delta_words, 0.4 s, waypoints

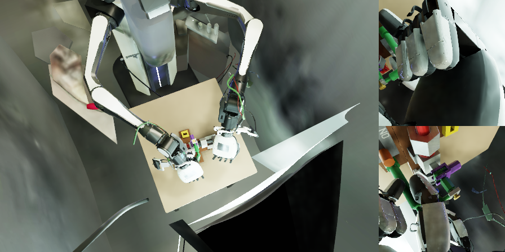R 23 1380 268, 61 53 59, -35 -50 80, 8, tips 44 90 63, 45 56 68, 22 75 5, 35 74 -9, 46 75 -28. L 148 1348 312, -36 90 26, -19 21 -96, 36, tips 38 -105 73, 39 -43 75, 22 -73 14, 36 -74 -2, 51 -73 -16. Camera 1452, 0 96 28, 100 0 0

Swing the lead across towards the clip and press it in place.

R left 9 down 4 near 1 tipleft 2 close 2t500501500i500499500 L right 0 tipaway 0 open 4t500502500i500498499m500500500
